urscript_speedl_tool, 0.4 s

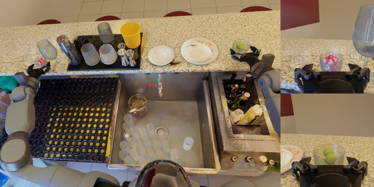R 450 793 721, -11 26 96, 99 1 11, 100. L -710 800 735, -10 26 96, 99 0 10, 101. Camera 1088, -10 86 50, 99 12 0

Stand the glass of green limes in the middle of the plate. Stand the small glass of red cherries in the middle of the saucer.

speedl(in_tool([0.002, -0.004, 0.001, -0.01, 0.00, -0.01]), a=5) # right
rq_move(105) # right
speedl(in_tool([0.001, 0.001, -0.001, 0.01, -0.01, 0.00]), a=5) # left
rq_move(105) # left
